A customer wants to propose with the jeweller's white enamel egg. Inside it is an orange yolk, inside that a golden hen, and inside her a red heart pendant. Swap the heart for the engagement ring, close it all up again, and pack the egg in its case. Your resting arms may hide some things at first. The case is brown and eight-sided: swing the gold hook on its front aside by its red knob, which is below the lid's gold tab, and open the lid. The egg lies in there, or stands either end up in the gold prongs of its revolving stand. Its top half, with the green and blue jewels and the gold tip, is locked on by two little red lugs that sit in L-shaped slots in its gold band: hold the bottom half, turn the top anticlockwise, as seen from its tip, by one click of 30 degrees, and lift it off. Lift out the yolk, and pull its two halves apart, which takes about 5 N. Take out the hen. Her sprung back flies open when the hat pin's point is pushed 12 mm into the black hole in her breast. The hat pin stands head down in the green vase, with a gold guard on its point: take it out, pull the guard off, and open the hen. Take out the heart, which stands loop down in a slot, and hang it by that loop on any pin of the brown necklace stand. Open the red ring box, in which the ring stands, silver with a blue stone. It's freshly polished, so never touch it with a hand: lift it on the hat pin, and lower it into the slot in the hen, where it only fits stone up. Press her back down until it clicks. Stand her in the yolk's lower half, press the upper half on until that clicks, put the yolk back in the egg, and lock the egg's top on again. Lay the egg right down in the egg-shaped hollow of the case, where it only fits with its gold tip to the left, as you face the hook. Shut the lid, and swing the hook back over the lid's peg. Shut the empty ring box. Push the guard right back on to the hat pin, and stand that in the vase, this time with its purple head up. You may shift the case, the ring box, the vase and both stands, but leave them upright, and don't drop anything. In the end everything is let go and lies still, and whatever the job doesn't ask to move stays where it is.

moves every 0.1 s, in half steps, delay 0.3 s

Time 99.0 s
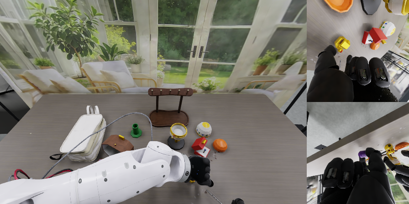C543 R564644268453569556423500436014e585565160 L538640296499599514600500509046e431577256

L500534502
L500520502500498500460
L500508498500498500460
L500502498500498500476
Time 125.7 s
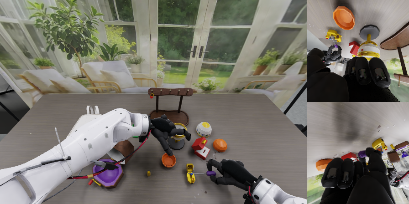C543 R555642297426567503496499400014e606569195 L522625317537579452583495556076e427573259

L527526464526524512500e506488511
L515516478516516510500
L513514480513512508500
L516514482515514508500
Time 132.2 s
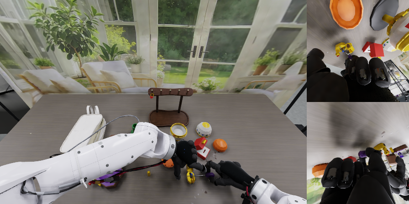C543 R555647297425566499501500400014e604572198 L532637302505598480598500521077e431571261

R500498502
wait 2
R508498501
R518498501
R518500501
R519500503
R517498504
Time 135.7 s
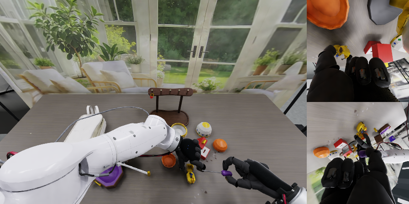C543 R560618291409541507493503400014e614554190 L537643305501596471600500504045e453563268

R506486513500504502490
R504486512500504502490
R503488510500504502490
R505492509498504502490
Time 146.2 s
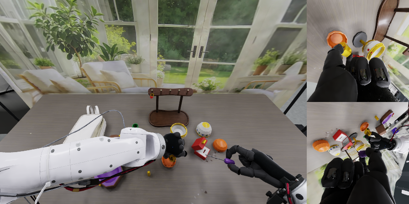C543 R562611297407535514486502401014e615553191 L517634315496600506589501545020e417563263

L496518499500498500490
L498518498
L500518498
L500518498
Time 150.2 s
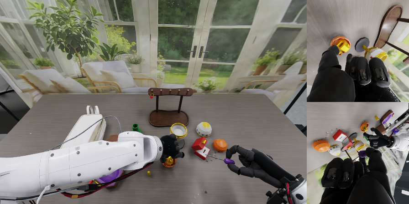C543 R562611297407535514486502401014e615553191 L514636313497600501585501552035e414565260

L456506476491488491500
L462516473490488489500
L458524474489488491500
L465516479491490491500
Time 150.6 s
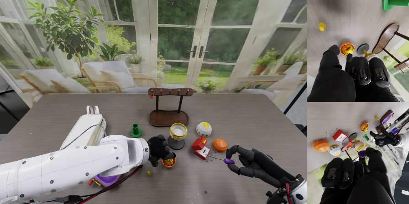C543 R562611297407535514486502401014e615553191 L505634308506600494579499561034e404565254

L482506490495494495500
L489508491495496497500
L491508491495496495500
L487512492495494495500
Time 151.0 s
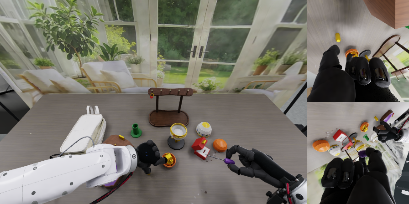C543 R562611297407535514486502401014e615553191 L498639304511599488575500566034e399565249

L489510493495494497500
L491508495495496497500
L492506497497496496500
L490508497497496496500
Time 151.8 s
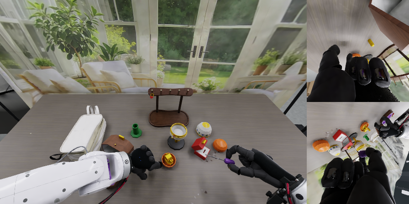C543 R562611297407535514486502401014e615553191 L494643300516597483572500569034e396565246

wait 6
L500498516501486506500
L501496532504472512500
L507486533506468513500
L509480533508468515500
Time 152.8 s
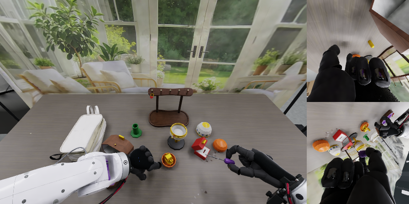C543 R562611297407535514486502401014e615553191 L493643302515598484569501573034e397566246

L509472533508468515500
L511466535508470513500
L509470537508470513500
L507478537508468513500
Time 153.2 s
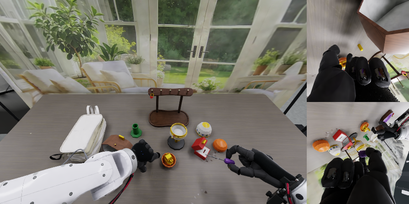C543 R562611297407535514486502401014e615553191 L492640309506599492548504588034e402568248

L507498535506468513500
L506512529506474513500
L505516522503482510500
L504516516501486508500
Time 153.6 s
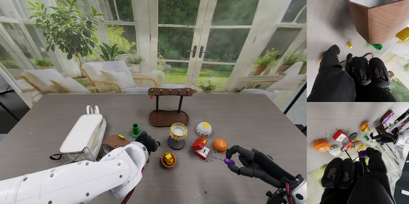C543 R562611297407535514486502401014e615553191 L493636317498600498526502597034e409570253

L502516512501488506500
L503514510503492506500
L501512508503492506500
L501514506501492504500
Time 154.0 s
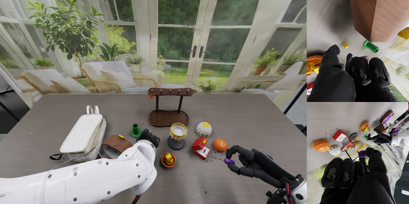C543 R562611297407535514486502401014e615553191 L493639321492600500514502599034e417573255

L501512508501492504500
L501512508501492504500
L502508502
hold
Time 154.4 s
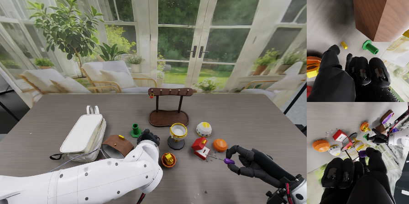C543 R562611297407535514486502401014e615553191 L493642323489599501508500600034e421574256

hold
hold
L500512498
L498520500
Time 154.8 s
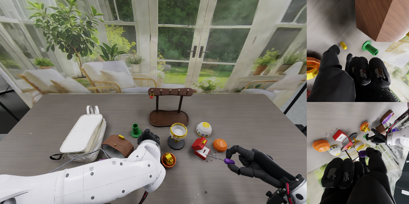C543 R562611297407535514486502401014e615553191 L493642324488599501506500600034e423574256

L498524498
L498518498
L500516498
L500516498
L500516498
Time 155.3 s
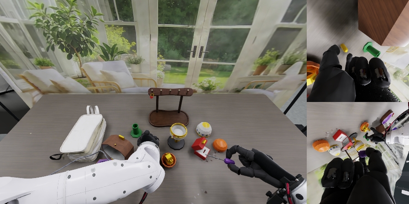C543 R562611297407535514486502401014e615553191 L492646324488599501506500600034e424575256

L500514498
L502508498500500500467
L502504498500500500467
L502502500500502500492
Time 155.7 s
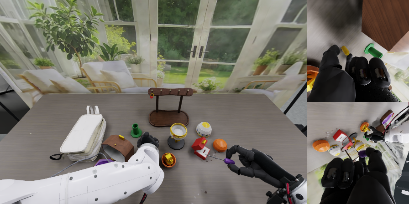C543 R562611297407535514486502401014e615553191 L492649324488599501506500600034e425576255

L502500500500502500492
L500502498500500500492
L500500498
hold
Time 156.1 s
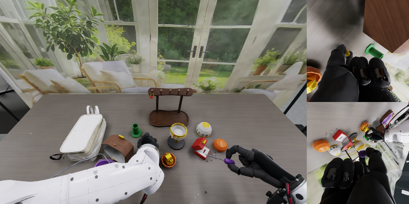C543 R562611297407535514486502401014e615553191 L492649324488599501507500600011e425576255

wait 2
R483502523499502506490 L500484500499502496493
R464504547500504512490 L500470500499502490493
R457500556502504514490 L501460506500502488493
R456498559502504516490 L507458507501504482493
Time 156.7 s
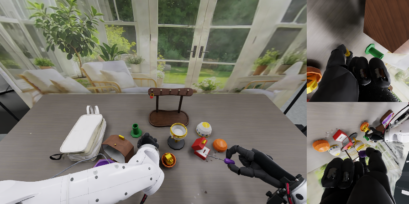C543 R561612298407534514486501401014e613556192 L492649323489599500507501600011e423576255

R454500561502504516490 L511458505501506476493
R456502559502504514490 L506462503501506476493
R450490549502506514490 L512452502500506472493
R443480542500506516490 L520442501498506468493
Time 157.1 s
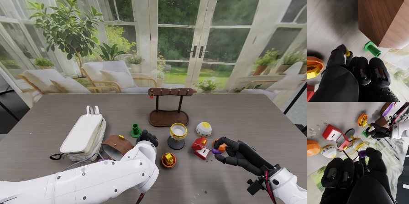C543 R552613309404525516483500401014e607567196 L494642323501600500510500599011e418575253

R455482525500502514490 L515454504501504478493
R465480513501500506490 L517450504501504478493
R469480508 L526442498498508470493
R473482506 L521448505501506476493
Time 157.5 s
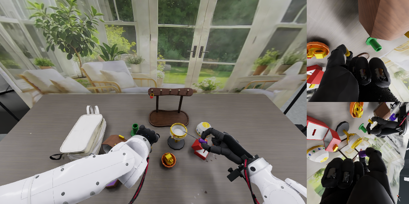C543 R543610317403515520480499402014e601575201 L497633324519598499514499599011e411574250

R486490502 L519448505501504478493
L528440500498506474493
L523442505501504476493
L523442505501504476493
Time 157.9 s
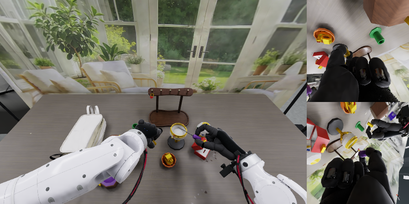C543 R539608318403515520480499402014e600576202 L501624323536593495518498598011e408573248

L528438500500506472493
L527442502501504476493
L523446503501504478493
L525444503501506476493
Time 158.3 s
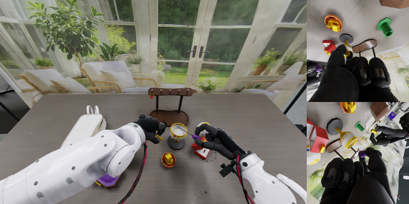C543 R539608318403515520480499402014e600576202 L507612322553585493522495597011e406574246

L525446503501504478493
L514464502500502486493
L514470500500502488493
L512470502500502486493
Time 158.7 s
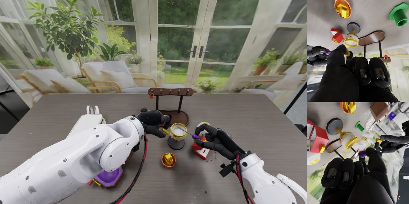C543 R539608318403515520480499402014e600576202 L512602322565576490524492597011e406574245

L512472502500504486493
L508476503501502490493
L506482503501500492493
L506482503501500492493e507510493
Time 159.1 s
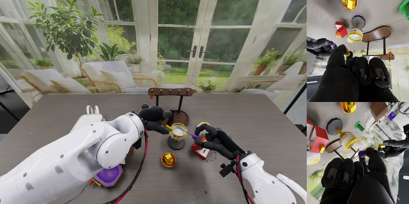C543 R539608318403515520480499402014e600576202 L515597322571570488526490596011e407575245

L506482501501502492493
L506482503499502492493
L506484503499500494493
L503490504
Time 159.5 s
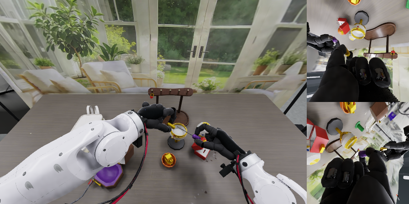C543 R539608318403515520480499402014e600576202 L516594322574566487526489596011e407576244

L501494504
L500494502
L500494502
L501494504
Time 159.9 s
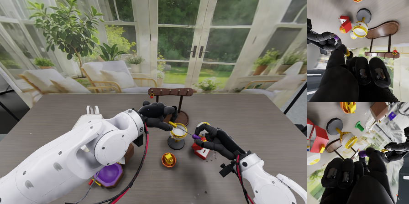C543 R539608318403515520480499402014e600576202 L517593322575564487526489596011e408576244

L499496504
L498496502
L498498502
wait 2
L500504502
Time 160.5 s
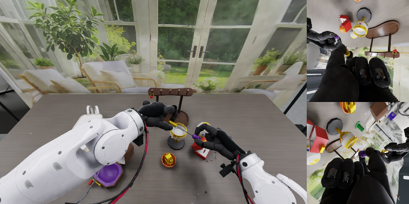C543 R539608318403515520480499402014e600576202 L517592322576564487526489596011e408576244

L500510502
L504512499
L508510497
L511508494
L512508496
L512510496
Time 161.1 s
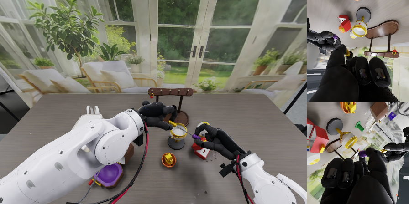C543 R539608318403515520480499402014e600576202 L517593323576564487525489596011e408577244

L512510496
L510508499
L510506499
L506506497
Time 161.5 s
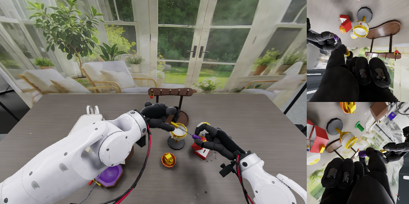C543 R539608318403515520480499402014e600576202 L519594322576564488525489596011e410577244

L504508497
L503506495
L503506492
L505502493
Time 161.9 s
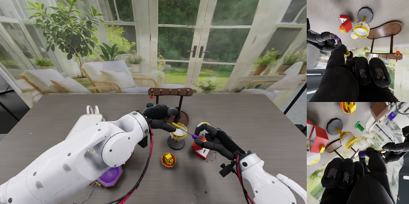C543 R539608318403515520480499402014e600576202 L520595322576564488525489596011e411578244

L509500495
L508502497
L508504501
L506506499
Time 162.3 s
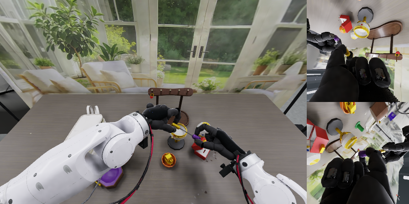C543 R539608318403515520480498402014e600576202 L520595322576564488525489596011e411578244

L504506497
L505506493
L507506493
L505506493
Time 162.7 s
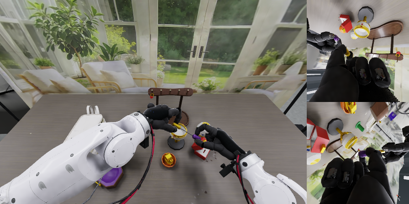C543 R539608318403515520479498402014e600576202 L521595322576564488525489596011e411578245

L503504495
L501504496
L501504496
L501504496
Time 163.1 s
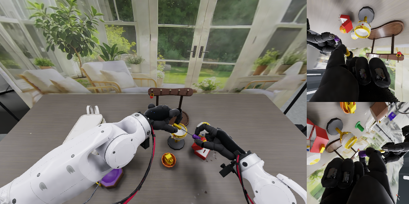C543 R539608318403515520480499402014e600576202 L521596322576564488525489596011e412578245

L502502498
L502502498
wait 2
L508504497
L512508496
L510506497
L510506497
L512506496
L510506497
L507504495
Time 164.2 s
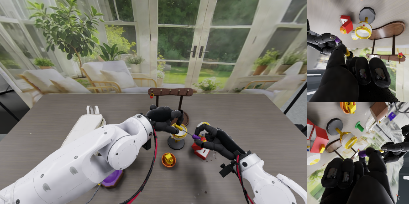C543 R539608318403515520480499402014e600576202 L523597321576564487526489596011e413579245

L507502495
L505502495
L505502495
L505502493
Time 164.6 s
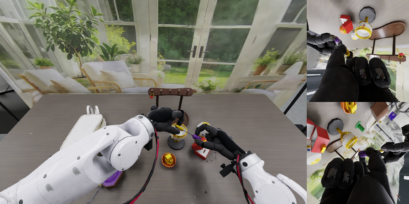C543 R539608318403515520479498402014e600576202 L523598322576564488525488596011e413579245

L505502493
L505502495
L505502495
L505502493
L505502493
L505502493
L505502495
L505502495
L505502493498502500521
L505502493498502500521
L505502495500502500514
R506508503 L500496502
R506508503 L498496502
R504506501
R504504501
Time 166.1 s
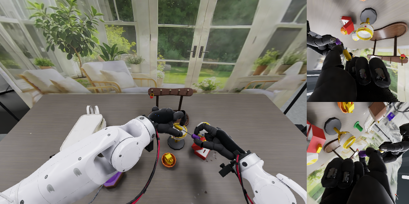C543 R538607317403515519480499402014e600576202 L524598321575564487526489596025e414579245

L477482505
L454466506
L449468483499498496500
L455478454
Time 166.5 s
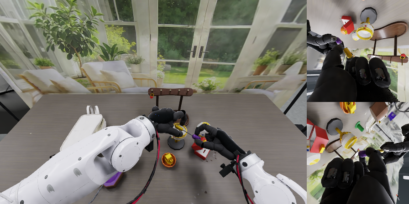C543 R539608318403515520480499402014e600576202 L523597320575564486526489596025e412579244

L466492442499498496500
R489500506503498492490 L473516449499498496540
R479498511506494483490 L475542453500498498540
R471494512507492479490 L475560453498498500540
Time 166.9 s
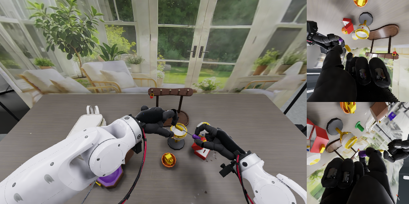C543 R539608318403515520480499402014e600576202 L514592314577563488525489596025e404577238

R479494509506494485490 L485544464498500500529
R477494509506494485490 L487544467498500500518
R473498512505494481490 L485552466500498498506
R470494514507494481490 L482568458
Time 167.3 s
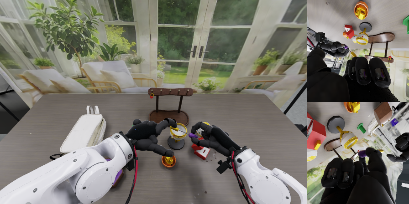C543 R535608320405526517484505401014e600576205 L510601306578562488523489597086e398577230

R477494509506494487490 L486552470
R475494510504494485490 L486550472
R472496514505494481490 L481556468500498500500
R466492517507492481490 L478572459
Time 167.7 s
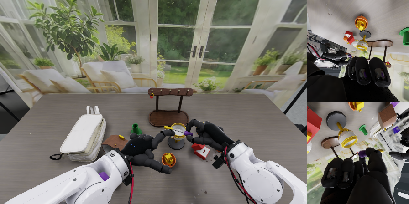C543 R531607322408537515488511401014e599577208 L507610300578561489522489597091e396577224

R475494512506494487490 L486552470
R475492512506496485490 L484548470498498502500
R469496512505494481490 L477552467500496502500
R462490515507492481490 L472568458
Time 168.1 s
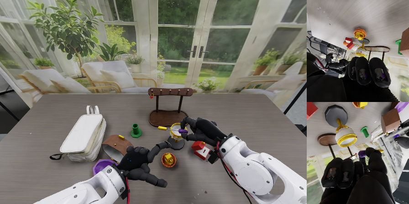C543 R526607325413548513494515401014e598577213 L504620294579561490521489597091e395577219

R473492512506494487490 L482550470
R466492515507494481490 L492524485
R455494523508492471490 L497504496
R439484527512488468490
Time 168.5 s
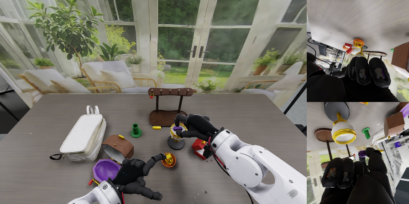C543 R521607328419558512500520402014e597578218 L500630288578562491520489597091e394577216

R439484529513488466490 Le503504492
R441486528511488466490 Le503504492
R443488528511488466490
R443488528511488466490
